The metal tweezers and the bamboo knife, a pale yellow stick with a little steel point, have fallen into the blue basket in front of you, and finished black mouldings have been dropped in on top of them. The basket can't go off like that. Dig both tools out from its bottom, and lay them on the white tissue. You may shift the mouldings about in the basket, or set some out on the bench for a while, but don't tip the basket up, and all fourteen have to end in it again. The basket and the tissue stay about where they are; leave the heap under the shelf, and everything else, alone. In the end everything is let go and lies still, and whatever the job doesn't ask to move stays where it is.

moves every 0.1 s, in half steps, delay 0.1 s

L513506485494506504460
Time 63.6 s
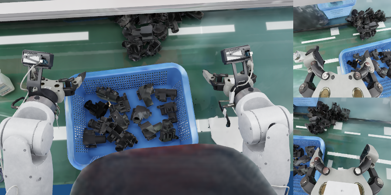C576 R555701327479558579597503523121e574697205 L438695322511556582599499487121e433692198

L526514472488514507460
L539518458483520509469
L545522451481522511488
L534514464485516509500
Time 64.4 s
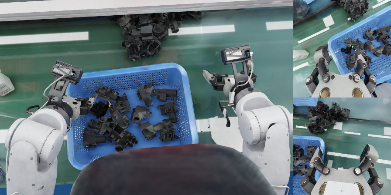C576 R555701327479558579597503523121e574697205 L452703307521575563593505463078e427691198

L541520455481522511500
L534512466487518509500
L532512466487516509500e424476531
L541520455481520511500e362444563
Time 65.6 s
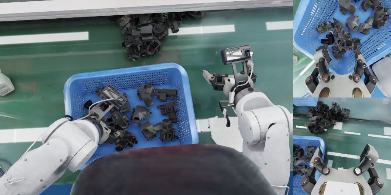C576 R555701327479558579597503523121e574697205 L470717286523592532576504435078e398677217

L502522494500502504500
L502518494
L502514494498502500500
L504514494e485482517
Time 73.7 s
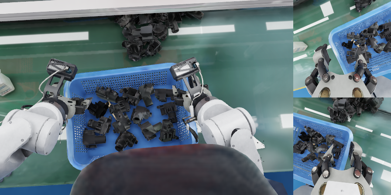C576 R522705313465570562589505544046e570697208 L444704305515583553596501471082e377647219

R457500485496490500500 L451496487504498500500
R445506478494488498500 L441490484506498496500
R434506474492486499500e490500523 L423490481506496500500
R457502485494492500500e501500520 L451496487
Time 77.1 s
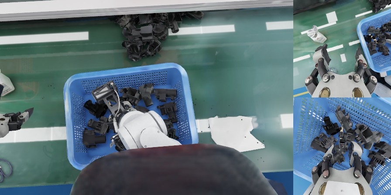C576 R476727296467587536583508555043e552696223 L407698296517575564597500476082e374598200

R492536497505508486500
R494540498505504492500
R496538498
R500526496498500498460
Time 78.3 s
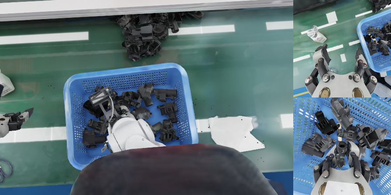C576 R475731294473588539584502554028e551696222 L407698296517575564597500476082e374598200

R507424512499488518490e508500505
R509424513497486520490e510500505
R507454509499492514490
R505484508
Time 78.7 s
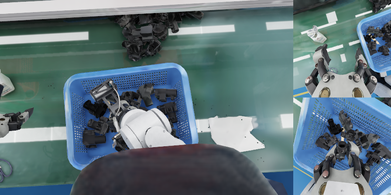C576 R476719296461585535579512560028e552696223 L407698296517575564597500476082e374598200

hold
hold
hold
R524492508
R547486515
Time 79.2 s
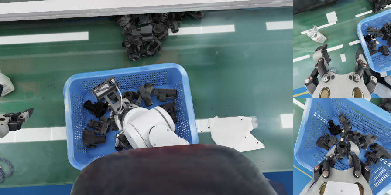C576 R477717297459584535578513561028e554696223 L407698296517575564597500476082e374598200

R565492520
R571496519504502500490
R569500517
R569506517504500500490e564500500
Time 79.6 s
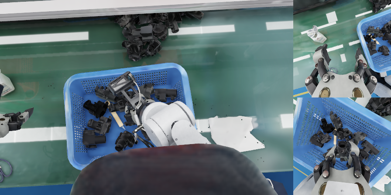C576 R489716300459584536578512561028e561696223 L407698296517575564597500476082e374598200

R571508519506500500490e572498499
R565510518506500496490
R541528511
R524546504
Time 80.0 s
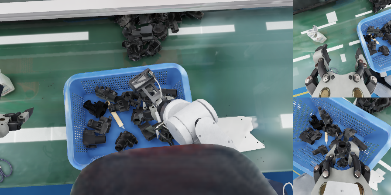C576 R501718304458582540578510562028e572696222 L407698296517575564597499476082e374598200

R514558499e533496488
R506558496e529496492
R504534498500500498514
R502512496500500500514
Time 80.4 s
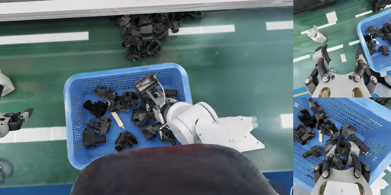C576 R503727304459582539578510562029e576696220 L407698296517575564597500476082e374598200

R500502498500500500511
hold
hold
hold
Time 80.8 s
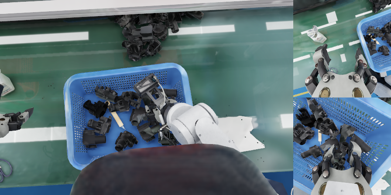C576 R503728304458582539578510562040e577696219 L407698296517575564597499476082e374598200

hold
R500474496
R500448494
R473448490500502500487
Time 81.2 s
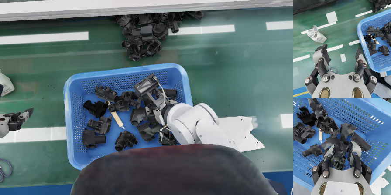C576 R503725302459583538578510562040e576696220 L407698296517575564597499476082e374598200

R445466482498502498487e474498532
R443478478498500500492e480496533
R445492482500500498500
R439506478498500496500
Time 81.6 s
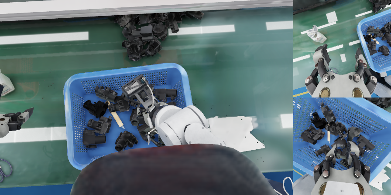C576 R495719299461584538579510560028e572695225 L407698296517575564597499476082e374598200

R430508471496498496500
R432516474496500496500
R435524476494502494500e457496519
R443526478494502494500e461494521
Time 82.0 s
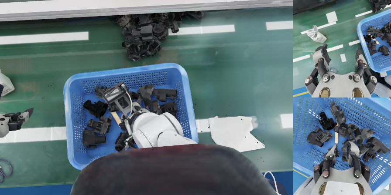C576 R483723294465586536580508559028e564696227 L407698296517575564597499476082e374598200

R464510492
R484518497498500496500
R494528502499502492500
R496532500499502492500
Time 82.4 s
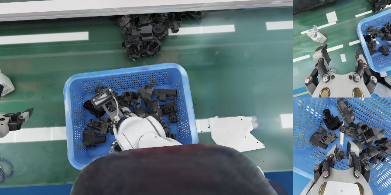C576 R477728291469589534581506558028e559695229 L407698296517575564597499476082e374598200

R494522500500502496500
R496518502500502496500
R496516500
R496514500498502498500e499496512
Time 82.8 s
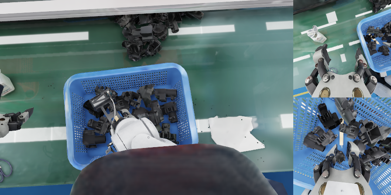C576 R476733291473590534582503557028e557695229 L407698296517575564597499476082e374598200

R496512500e499496514
R498512504500500496500
R500514504
R498506502
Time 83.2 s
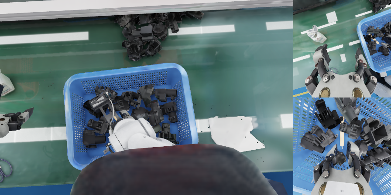C576 R476736291475591533583502556028e557694230 L407698296517575564597499476082e374598200

hold
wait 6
R498512502
R498522504500502498500
R496534500
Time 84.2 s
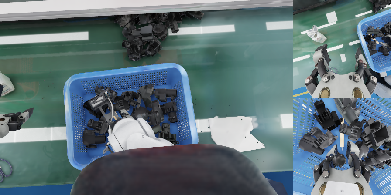C576 R475737292475591534583502556028e557694230 L407698296517575564597499476082e374598200

R494540498500502500500
R498538496
R502532494
R500516496498500500471
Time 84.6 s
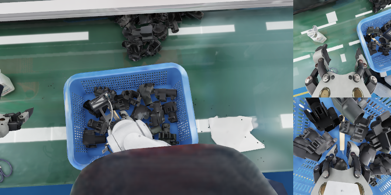C576 R475744292476591535584501555028e556695229 L407698296517575564597499476082e374598200

R500508496498500500471
R500502496498500500485
R500502496498500500487
R500502496498500500487
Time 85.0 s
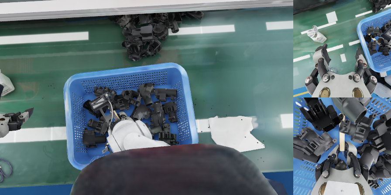C576 R475745292476591535584501555014e556695229 L407698296517575564597499476082e374598200

R500502498498500500487
R505498492
R507494484
R511480479494496500490
R512468477488494499490
R512452477491490507490e533498514
